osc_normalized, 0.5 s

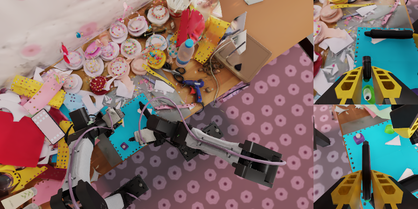R 165 -19 50, 21 62 -76, 94 -33 -1, 18. L 302 38 48, 1 -67 -75, -100 -5 3, 18. Camera 182 -89 899, 8 -6 -99, -57 -82 0

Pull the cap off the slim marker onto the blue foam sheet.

[0.006, 0.091, -0.071, 0.021, -0.016, -0.175, 1.00, -0.007, -0.081, -0.079, 0.020, 0.011, 0.023, 1.00]
